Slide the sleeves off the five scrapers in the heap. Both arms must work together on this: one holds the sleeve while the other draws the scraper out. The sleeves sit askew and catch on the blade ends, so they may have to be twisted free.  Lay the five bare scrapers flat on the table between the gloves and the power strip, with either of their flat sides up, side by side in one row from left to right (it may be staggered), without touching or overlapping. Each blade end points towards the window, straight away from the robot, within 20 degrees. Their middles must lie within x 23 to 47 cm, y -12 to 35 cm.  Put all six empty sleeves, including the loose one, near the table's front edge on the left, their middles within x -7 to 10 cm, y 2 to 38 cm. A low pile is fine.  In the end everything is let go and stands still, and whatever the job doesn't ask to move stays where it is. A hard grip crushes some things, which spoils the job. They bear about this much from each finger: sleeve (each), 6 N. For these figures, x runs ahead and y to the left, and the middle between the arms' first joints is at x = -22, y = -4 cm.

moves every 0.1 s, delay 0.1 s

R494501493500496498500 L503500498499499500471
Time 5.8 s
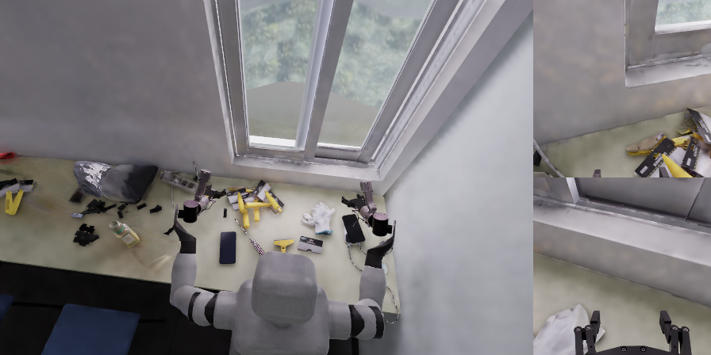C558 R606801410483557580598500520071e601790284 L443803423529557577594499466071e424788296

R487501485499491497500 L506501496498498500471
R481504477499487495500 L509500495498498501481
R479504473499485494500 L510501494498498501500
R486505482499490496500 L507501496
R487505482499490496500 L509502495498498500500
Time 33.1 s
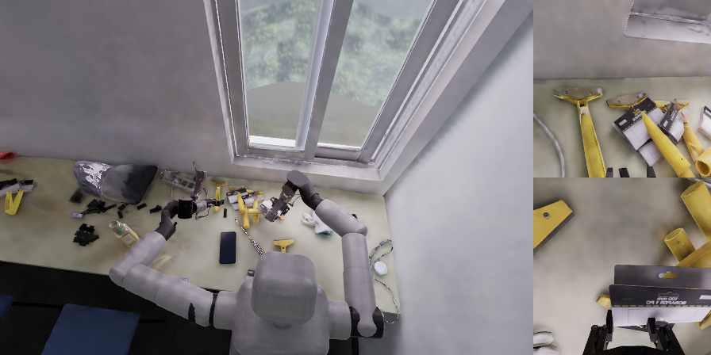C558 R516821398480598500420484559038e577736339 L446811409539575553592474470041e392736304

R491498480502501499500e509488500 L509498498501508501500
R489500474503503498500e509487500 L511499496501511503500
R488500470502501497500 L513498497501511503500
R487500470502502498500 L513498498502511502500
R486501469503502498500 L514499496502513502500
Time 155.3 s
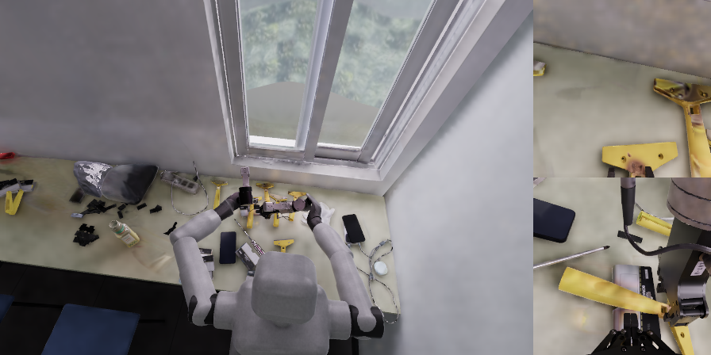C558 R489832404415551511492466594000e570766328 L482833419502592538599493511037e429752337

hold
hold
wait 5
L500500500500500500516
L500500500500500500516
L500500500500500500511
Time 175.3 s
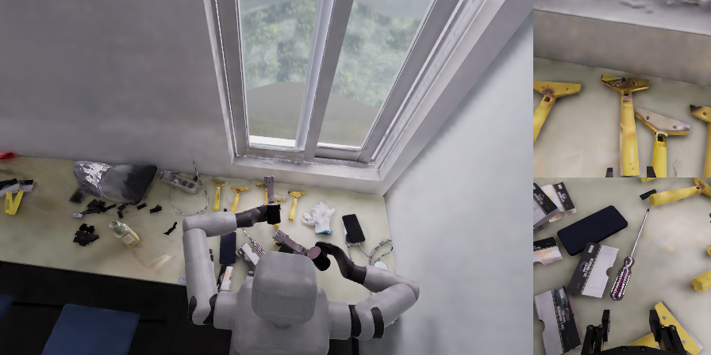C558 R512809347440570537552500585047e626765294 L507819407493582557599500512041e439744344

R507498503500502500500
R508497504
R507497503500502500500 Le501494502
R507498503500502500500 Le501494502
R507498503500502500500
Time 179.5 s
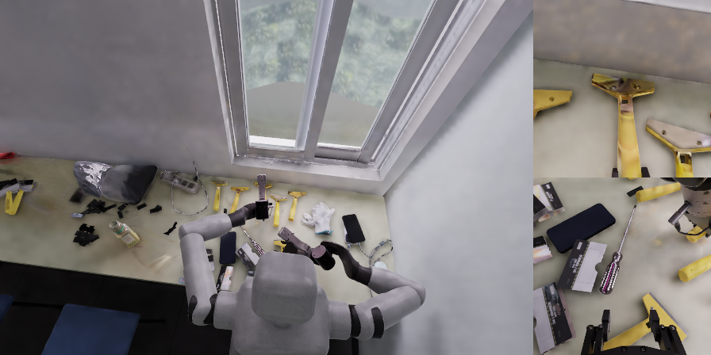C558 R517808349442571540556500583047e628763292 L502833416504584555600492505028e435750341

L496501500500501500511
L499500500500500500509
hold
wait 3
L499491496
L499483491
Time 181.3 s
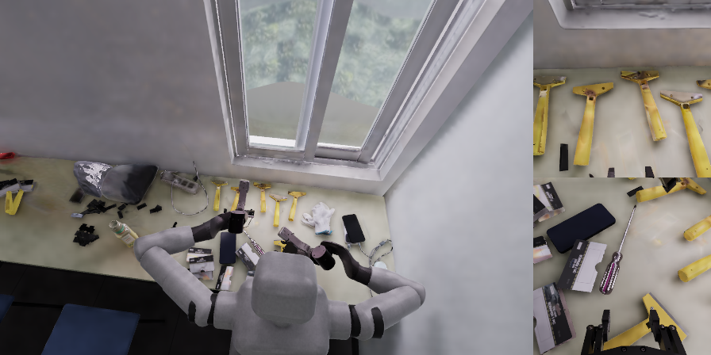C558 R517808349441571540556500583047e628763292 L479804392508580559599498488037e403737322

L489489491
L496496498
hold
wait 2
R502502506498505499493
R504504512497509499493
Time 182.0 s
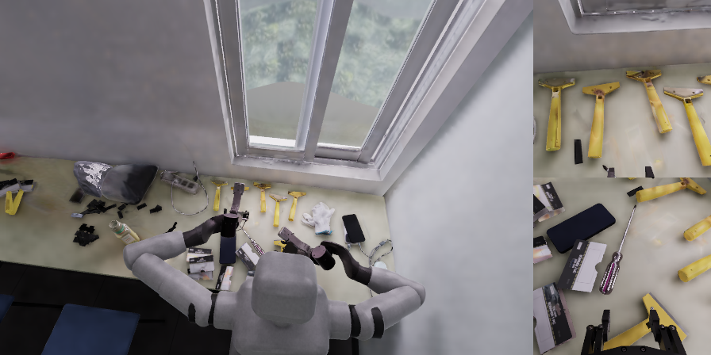C558 R517808349442571540557500582046e628764292 L475800389509579561599500485037e398734315

R505506519495512500495
R508508522494515499500
R509508526494517499500
R507508524493517499500
R508508525493517499500e483510514
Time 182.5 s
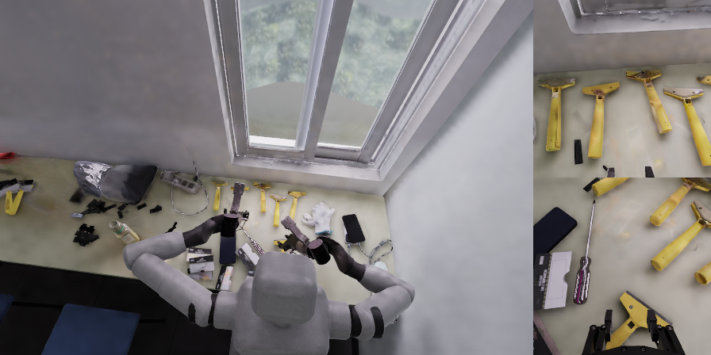C558 R522811360455576546576506564041e622770294 L475800389509579561599500485037e398734315

R507507525494516499500e484507516
R508507527494516498500
R507507527494517499500
R507507527494517499500
R507507526493517499500
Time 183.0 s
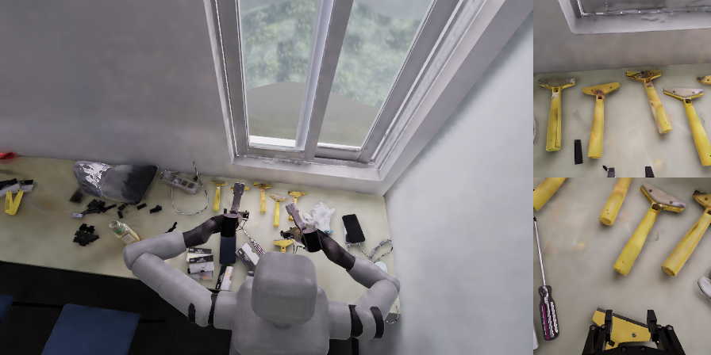C558 R527815371470582548591510540041e613775300 L475800389509579561599500485037e398734315

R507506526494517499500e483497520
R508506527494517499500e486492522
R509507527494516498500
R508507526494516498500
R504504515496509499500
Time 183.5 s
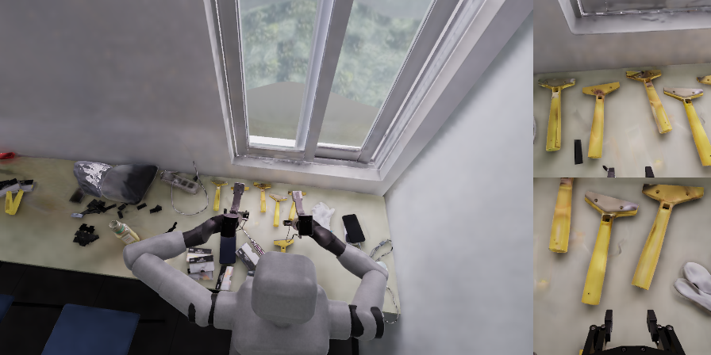C558 R532820385488589544599511505041e604774311 L475800389509579561599500485037e398734315

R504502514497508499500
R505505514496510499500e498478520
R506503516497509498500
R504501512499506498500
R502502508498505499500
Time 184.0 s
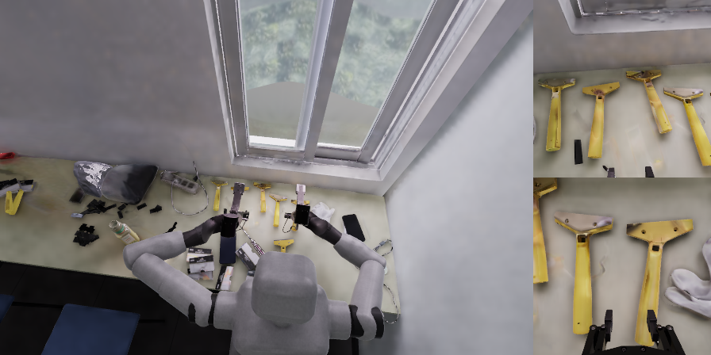C558 R535821392495592539599510488041e601767319 L475800389509579561599500485037e398734315

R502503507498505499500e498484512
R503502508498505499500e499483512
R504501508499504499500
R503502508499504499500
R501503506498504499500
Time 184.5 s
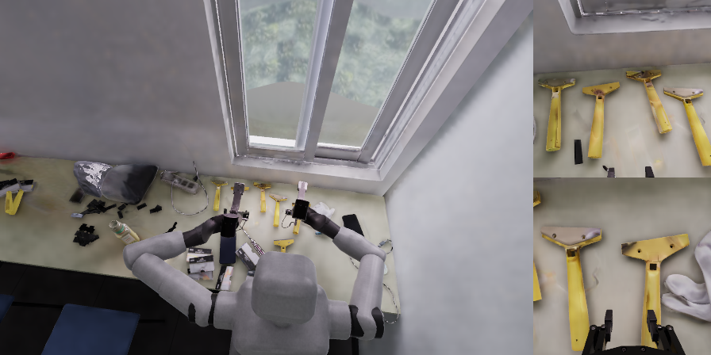C558 R537822396499593537597509478041e600761324 L475800389509579561599500485037e398734315

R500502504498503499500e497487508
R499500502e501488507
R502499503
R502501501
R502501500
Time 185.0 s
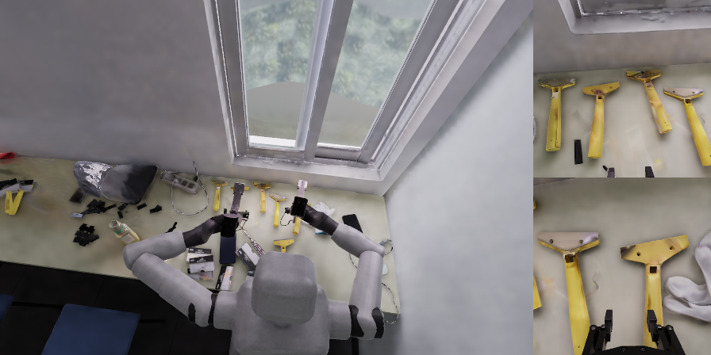C558 R536823397501594535597508475041e599759326 L475800389509579561599500485038e398734315

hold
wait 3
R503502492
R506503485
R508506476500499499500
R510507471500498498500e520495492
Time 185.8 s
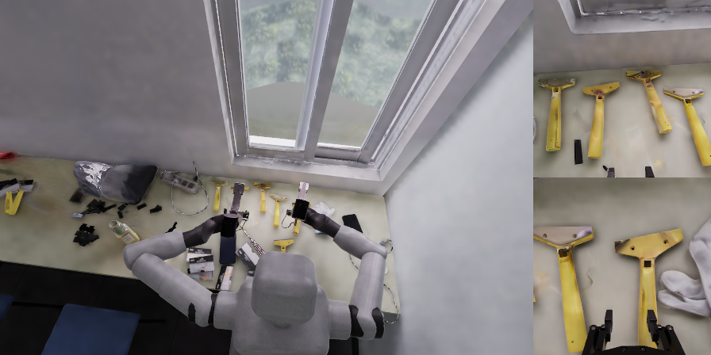C558 R538823395501594535596508475041e601759325 L475800389509579561599500485037e398734315

R509508472e518492494
R508506479500498498500
R504504488
R502508496
R501512500e500495502
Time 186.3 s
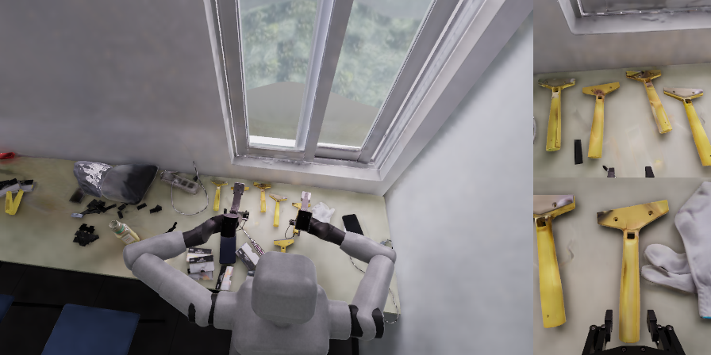C558 R542827384503594535597505478041e608757321 L475800389509579561599500485037e398734315

R501515501e499494504
R501511504
R500508504
R498504501
R498505500
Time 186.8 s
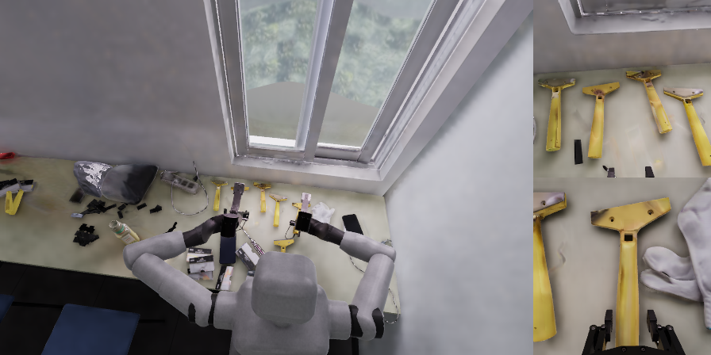C558 R543832385503594535597505477041e608756322 L475800389509579561599500485038e398734315

R498507501
R498508501e497496504
R498508501e497495504
R499503502
R498501501500500500460
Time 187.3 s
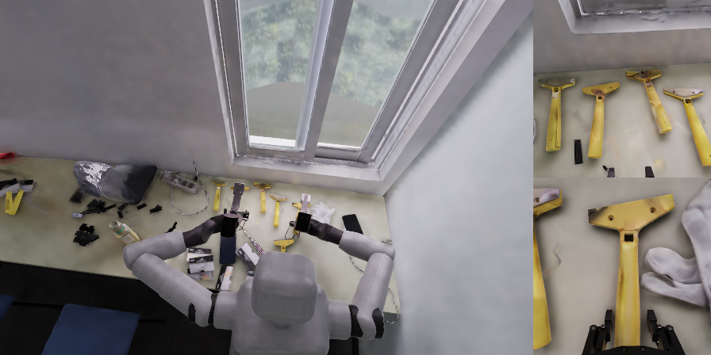C558 R543835386503594535597505477041e607756323 L475800389509579561599500485038e398734315

R497500500500500500460
R498500500500500500473
R498500500500500500474
R499500500500500500474
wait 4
R498492502502500500490
R497483505503499500490
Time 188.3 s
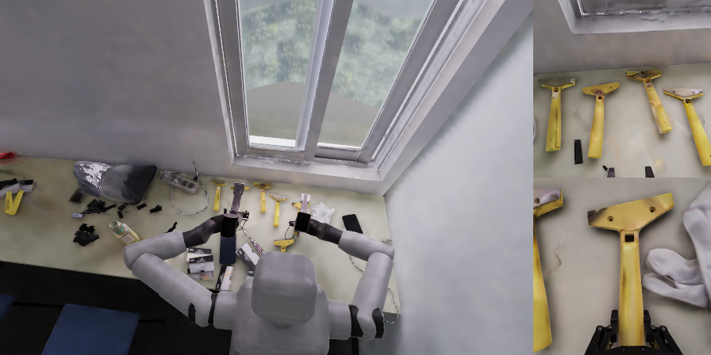C558 R542835386504594535597505477028e606755323 L475800389509579561599500485038e398734315

R494483517503498500490
R494486526
R491492532501499500490
R489496535501498501490
R491499531
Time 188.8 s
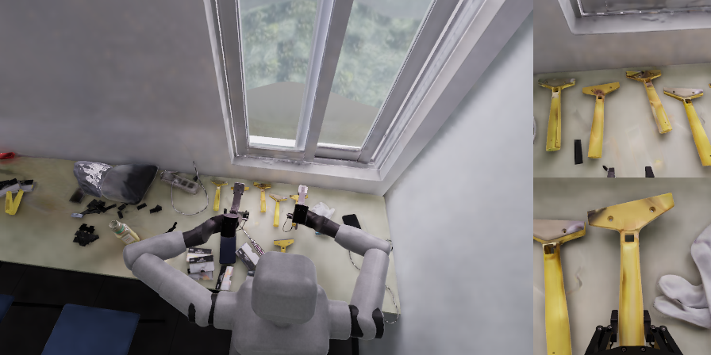C558 R539830396503593537598505480028e602753327 L475800389509579561599500485038e398734315

R493500526500499500490
R494505518499499500490
R495508511
R497512505498500501490
R497514502
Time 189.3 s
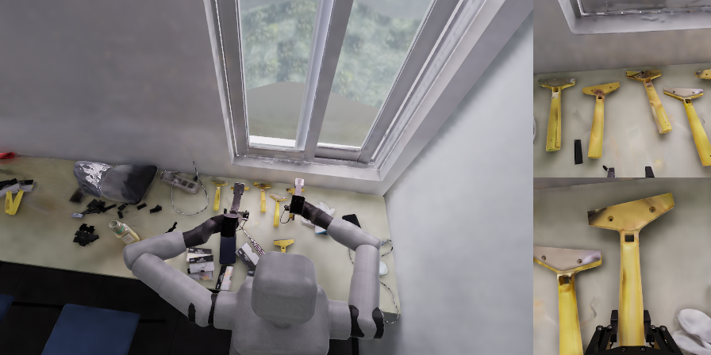C558 R537832406502593536598505481028e593753331 L475800389509579561599500485038e398734315

R499509501498500500514e494510498
R499504500499499500514e497508497
R499501500500500501511
hold
hold
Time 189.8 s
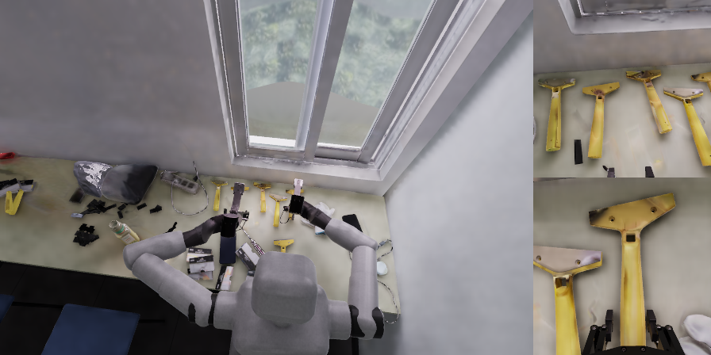C558 R536835407502594535598505482039e591755330 L475800389509579561599500485038e398734315

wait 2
R500492497
R500485494
R500476492
R500471490
R501465486502499499500
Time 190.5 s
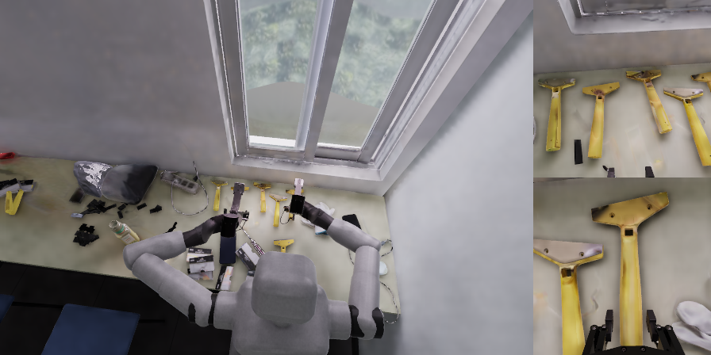C558 R536829403501594534598505482039e595753330 L475800389509579561599500485038e398734315

R501462482503497498500
R501464480503496497500
R502467479503496497500
R502472481503496498500
R504476484503497497500
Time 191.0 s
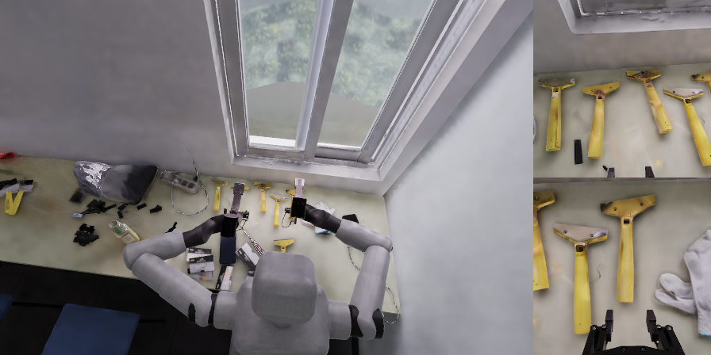C558 R536812393503592538599502487039e602748329 L475800389509579561599500485038e398734315

R504486492502499498500
R503494499
hold
hold
hold
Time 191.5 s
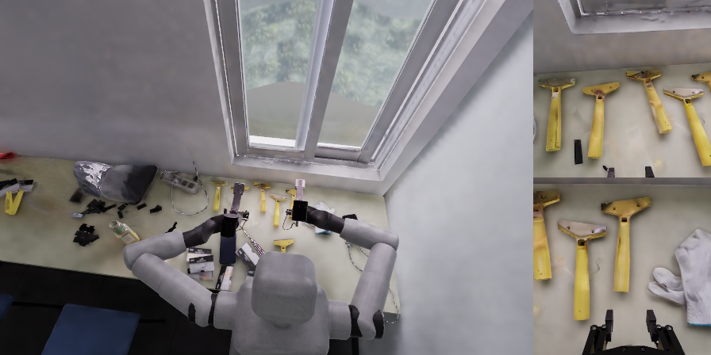C558 R537807390504591540599500488039e606741329 L475800389509579561599500485038e398734315

hold
hold
hold
hold
hold
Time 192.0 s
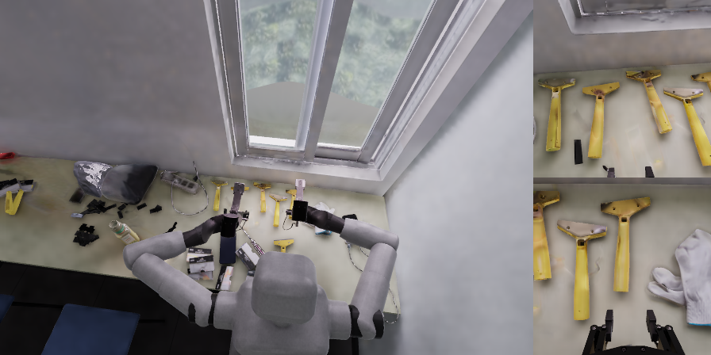C558 R537807390504591540599500488039e606741329 L475800389509579561599500485038e398734315

hold
hold
hold
hold
hold
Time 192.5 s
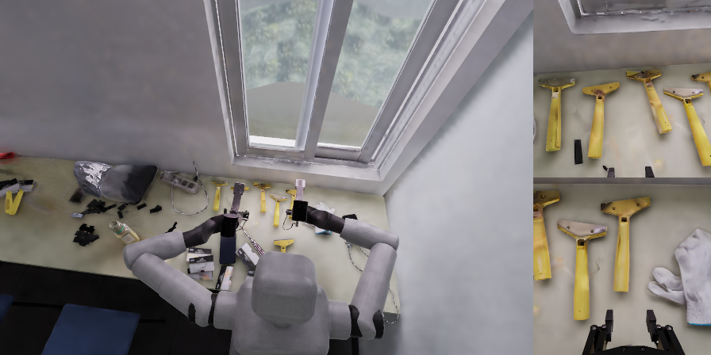C558 R537807390504591540599500488039e606741329 L475800389509579561599500485038e398734315

done
